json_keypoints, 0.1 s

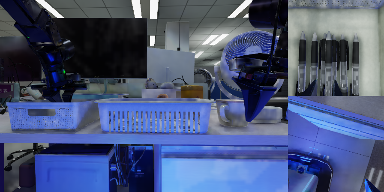R 255 -232 63, 33 9 -94, 23 -97 -1, 86. L 505 257 57, 49 1 -87, -1 -100 -1, 19. Camera -31 -9 103, 100 1 -2, 1 -100 0
{"right": {"points": [214.5, -242.9, 175.6, 242.1, -180.8, 63.3, 267.1, -284.2, 62.6]}, "left": {"points": [446.2, 256.3, 161.3, 504.7, 237.6, 56.3, 504.9, 276.5, 56.8]}}

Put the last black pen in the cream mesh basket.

{"right": {"points": [214.3, -243.0, 175.5, 241.9, -180.3, 63.3, 267.2, -284.8, 62.6]}, "left": {"points": [443.9, 256.6, 209.0, 503.6, 236.0, 105.1, 504.2, 275.7, 105.2]}}
